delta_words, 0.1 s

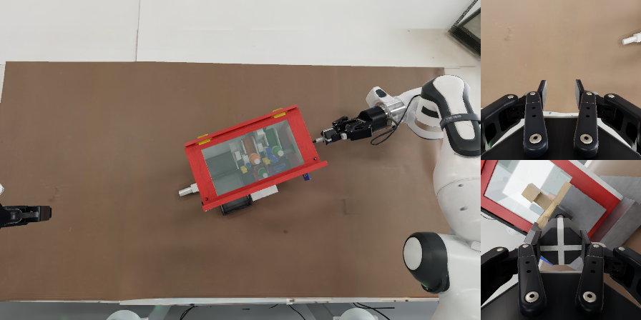R 290 777 190, -94 1 -35, -18 83 52, 45. L -399 546 -31, -1 100 0, 100 1 7, 40. Camera 890, 2 99 14, 100 -2 0

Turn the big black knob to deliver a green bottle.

R left 7 near 2 tipaway 1 cw 1 close 40 L right 0
